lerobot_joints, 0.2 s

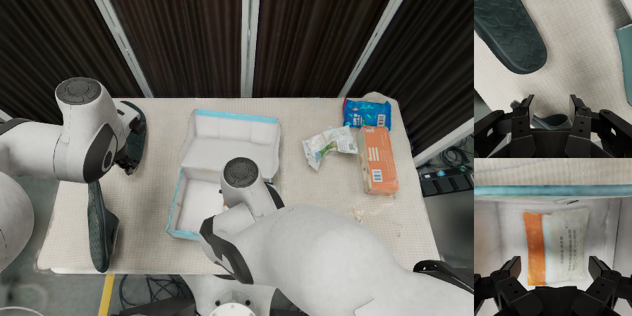R joints 39 14 -4 -145 3 159 80, 380 9 53, 0 0 -100, -100 4 0, 85. L joints 31 -7 -23 -145 10 137 -22, 437 341 185, -4 16 -99, -39 -91 -13, 44. Camera 189 -9 903, 39 5 -92, 11 -99 -1
{"right_j1.pos": 39.5, "right_j2.pos": 13.9, "right_j3.pos": -4.5, "right_j4.pos": -144.8, "right_j5.pos": 2.7, "right_j6.pos": 158.9, "right_j7.pos": 79.7, "right_grip.pos": 100, "left_j1.pos": 31.2, "left_j2.pos": -6.7, "left_j3.pos": -23.0, "left_j4.pos": -144.8, "left_j5.pos": 10.1, "left_j6.pos": 137.0, "left_j7.pos": -21.7, "left_grip.pos": 52}

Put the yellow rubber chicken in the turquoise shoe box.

{"right_j1.pos": 39.9, "right_j2.pos": 3.6, "right_j3.pos": -5.4, "right_j4.pos": -146.1, "right_j5.pos": 0.4, "right_j6.pos": 149.8, "right_j7.pos": 78.9, "right_grip.pos": 76, "left_j1.pos": 31.2, "left_j2.pos": -6.7, "left_j3.pos": -23.0, "left_j4.pos": -144.8, "left_j5.pos": 10.1, "left_j6.pos": 137.0, "left_j7.pos": -21.7, "left_grip.pos": 52}
